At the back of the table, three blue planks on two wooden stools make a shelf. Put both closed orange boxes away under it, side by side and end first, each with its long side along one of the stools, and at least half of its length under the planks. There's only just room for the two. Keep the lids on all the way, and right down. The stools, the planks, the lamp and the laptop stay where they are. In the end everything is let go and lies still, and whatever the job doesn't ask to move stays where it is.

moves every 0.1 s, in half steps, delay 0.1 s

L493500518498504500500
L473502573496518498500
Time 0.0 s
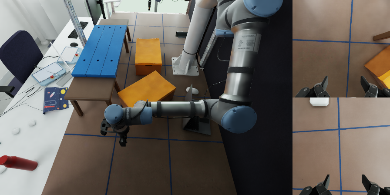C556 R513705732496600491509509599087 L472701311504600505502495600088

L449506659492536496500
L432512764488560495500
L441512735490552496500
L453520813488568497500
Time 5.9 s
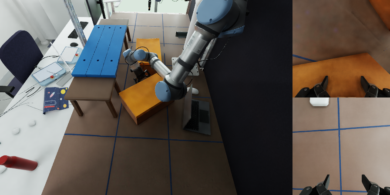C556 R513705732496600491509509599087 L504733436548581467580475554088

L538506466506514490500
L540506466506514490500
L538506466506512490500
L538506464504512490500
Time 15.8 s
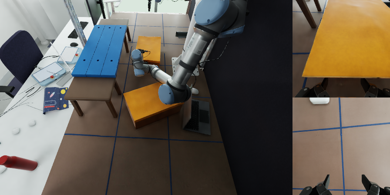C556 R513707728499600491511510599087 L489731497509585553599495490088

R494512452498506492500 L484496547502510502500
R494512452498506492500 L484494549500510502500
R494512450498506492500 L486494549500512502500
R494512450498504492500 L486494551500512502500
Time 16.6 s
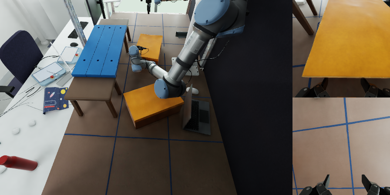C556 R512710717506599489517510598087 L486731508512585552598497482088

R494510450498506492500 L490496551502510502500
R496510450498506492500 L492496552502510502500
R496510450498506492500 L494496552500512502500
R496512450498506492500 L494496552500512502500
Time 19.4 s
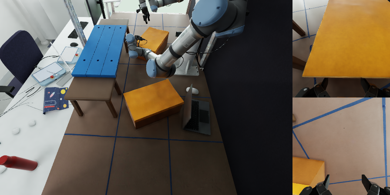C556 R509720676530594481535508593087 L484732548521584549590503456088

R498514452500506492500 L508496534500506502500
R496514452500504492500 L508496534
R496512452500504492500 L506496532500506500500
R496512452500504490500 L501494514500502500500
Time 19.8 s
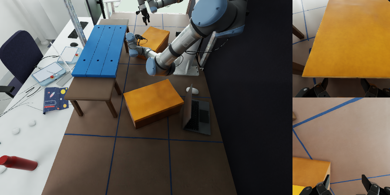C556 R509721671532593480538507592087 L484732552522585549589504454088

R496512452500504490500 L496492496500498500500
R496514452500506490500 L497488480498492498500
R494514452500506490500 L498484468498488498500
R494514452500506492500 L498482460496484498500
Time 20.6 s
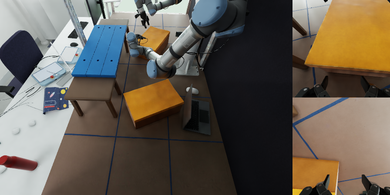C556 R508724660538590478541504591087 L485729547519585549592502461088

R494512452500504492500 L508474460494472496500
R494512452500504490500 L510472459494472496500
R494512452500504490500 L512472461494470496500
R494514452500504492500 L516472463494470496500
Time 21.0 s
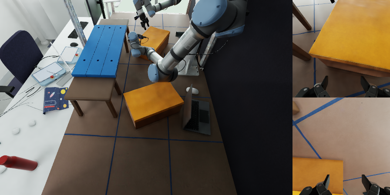C556 R507726654541589478543503590087 L486726542515586548596499472088

R494512456500504492500 L520474465494470496500
R494512460500504494500 L520474465496470496500
R494510464500504494500 L520474467496470496500
R497508472 L517478473496476498500
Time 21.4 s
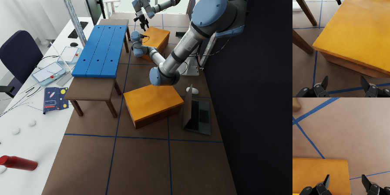C556 R506727649543587477545502590087 L488723538510587547599497485088

R497506480 L515480477498476498500
R499504488 L515480479498478498500
R500502492 L515482481498480498500
R500502496 L515482483498480498500
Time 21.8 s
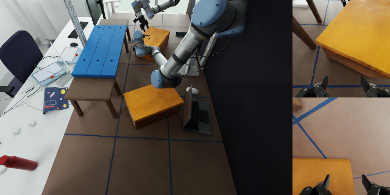C556 R506728646544587476545501589087 L490721535506588547600496495088

L515482483498482498500
L513484485498484498500
L511486487498484498500
L511486487500486498500
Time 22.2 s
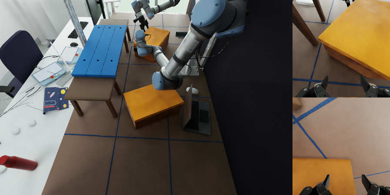C556 R506728646544586476546501589087 L491719533503588547600495503088

L508490492500490498500
L508490494500492498500
L508492494500492498500
L508492494500492498500
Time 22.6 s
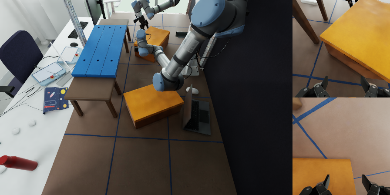C556 R506728646544586476546501589087 L492718531501589546600494508088

L508492494500492500500
L508492494500492500500
L506492496500492500500
L506492496500494500500
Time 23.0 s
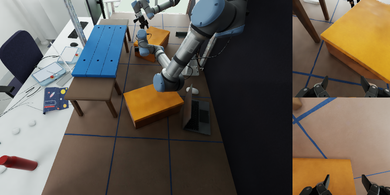C556 R506728646544586476546501589087 L493717530500589546599494511088

L506492496500494500500
L506492496500494500500
L506492496500494500500
L506492496500494498500
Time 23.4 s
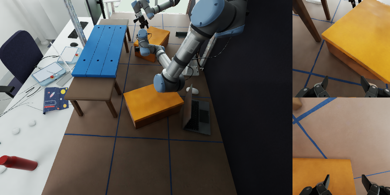C556 R506728646544586476546501589087 L494717530499589546599494514088

L506492496500494498500
L506492496500494498500
L506492496500494500500
L506494496500494500500
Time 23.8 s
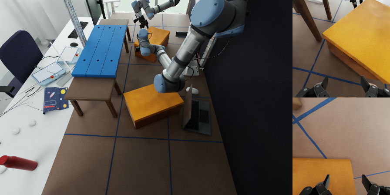C556 R506728646544586476546501589087 L494716529498589546598493517088

L504494498
L504496498
L502496500
hold
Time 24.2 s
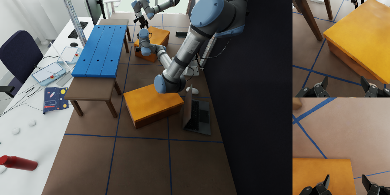C556 R506728646544586476546501589087 L495716529497589546598493519088

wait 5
L494502490
L474504459502496500500
L446508412504490498500
L411510350508484498500
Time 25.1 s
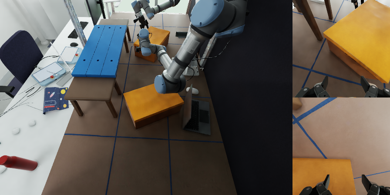C556 R506728646544586476546501589087 L494715527497589546598493519088

L384508285510478498500
L403506314510482498500
L397498265512478499500
L398486215514476499500
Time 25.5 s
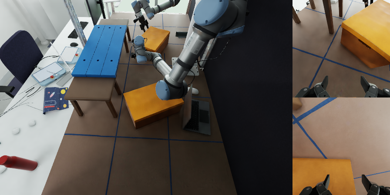C556 R506728646544586476546501589087 L484716510495587549596492525088

L421486262512480499500
L426472209514476499500
L451476280510482498500
L465462225512478497500
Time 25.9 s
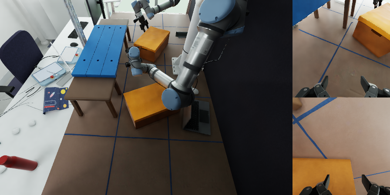C556 R506728646544586476546501589087 L472715477490584553593490534088

L478470289508484500500
L495454230512480499500
L502464292510484500500
L527450236512482499500
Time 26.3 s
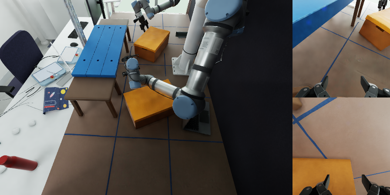C556 R506728646544586476546501589087 L469711448486582556590487541088

L526460299510486500500
L554448253512482499500
L587438226512480499500
L577448276510484500500
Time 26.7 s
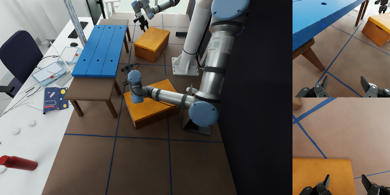C556 R506728646544586476546501589087 L472705420483579559587485546088

L603444267510484500500
L620446280510484500500
L600458331508488500500
L607460343508488500500
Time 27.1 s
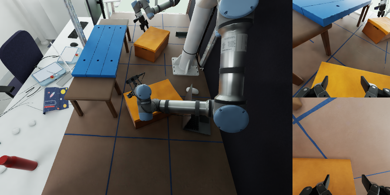C556 R506728646544586476546501589087 L484698391479577561584483552088

L600468367508490500500
L585474396506492500500
L561482427504494500500
L538490456
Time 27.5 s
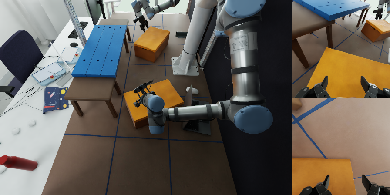C556 R506728646544586476546501589087 L496694375476575562582481554088

L521496475
L509498488
L504500494
L502500496
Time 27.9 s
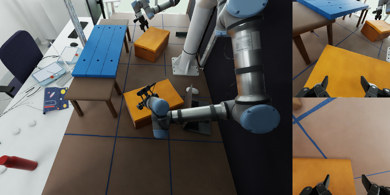C556 R506728646544586476546501589087 L499693371475574562581481555088

hold
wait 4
R499502488500500498500 L506506494500502504500
R499504476500502496500 L513512485500504506500
R496506466 L519518479500506508500
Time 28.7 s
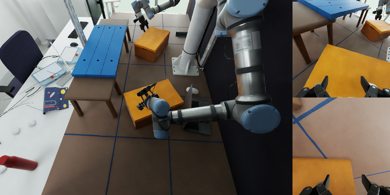C556 R506728646544586476546501589087 L499693371475574562581481555088

R498508458500502494500 L523524473500508508500
R498510454500502492500 L525526471502508510500
R498510452502504492500 L527526471502508510500
R498510452502504492500 L527526471502508510500
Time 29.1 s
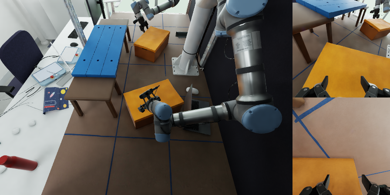C556 R505729641546585476546500589087 L502696367474573563583483553088

R506508458502502494500 L527526471502508510500
R514506461 L527526471502508510500
R522504467 L527526471502508510500
R527504469 L527526471500508510500
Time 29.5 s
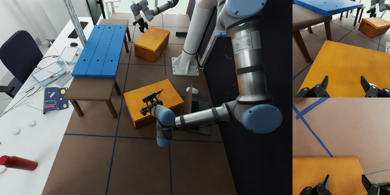C556 R505730636548584476547498588087 L505699364473571565586486550088

R529502475502502498500 L529526469500508510500
R531502480504504496500 L529526469502508510500
R531502484506504496500 L529524469502508510500
R535504488510506494500 L527524469503508512500
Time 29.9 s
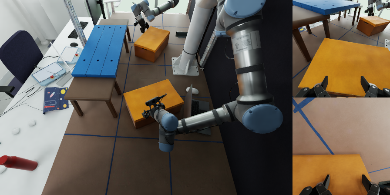C556 R509730633548584476548497588087 L508702360473570566588490547088

R540504490512508491500 L527524469503508512500
R546506492516510489500 L527524469503506512500
R548506492516512489500 L528524467501506512500
R548506492518512489500 L529524469501506512500
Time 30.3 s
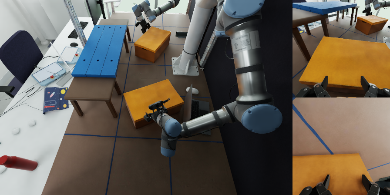C556 R513730632550584479551492586087 L512705356472568568589493544088

R550508490518512489500 L527528473498506508500
R550508490518512489500 L527532477498506504500
R549508488516512489500 L525534479496506500500
R549508488516512489500 L525536481496506498500
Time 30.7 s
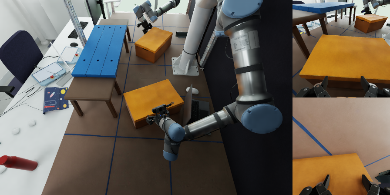C556 R518731631553583482554483582087 L515708353471567568591497542088

R549508488514512489500 L521540487494506494500
R549506486514512489500 L520542493494506492500
R549506486514514489500 L518546499493504488500
R549506486512514489500 L516548503491504486500
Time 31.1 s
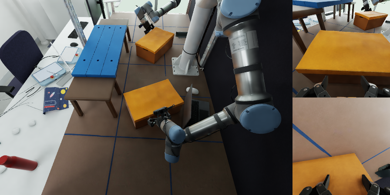C556 R524732630556582484558476578087 L518713351474569568592496540088

R551506484512514489500 L514548505491504486500
R551506484512514489500 L514548505491504486500
R549506484512512491500 L514546505491504486500
R545504484510510492500 L512546507491504484500
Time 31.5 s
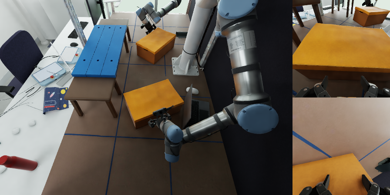C556 R530733628558580485561470573087 L520718351478573565592492539088

R541504484508510494500 L513548511491502484500
R537504484508510494500 L511548514491502484500
R535504484506510494500 L509548516491502484500
R531504486506508494500 L507546518491502484500
